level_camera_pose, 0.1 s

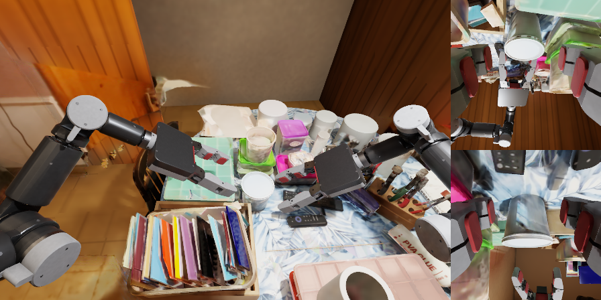R 197 663 433, -69 72 7, -13 -2 -99, 106. L 4 551 428, 73 67 12, -13 -3 99, 106. Base. Camera 729, 0 71 70, 100 1 0
R549666358431572507487498401106 L501638357573567512487497599106 B500500500

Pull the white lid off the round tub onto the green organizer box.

R549665358430571507487498401105 L506646358573567511487498599106
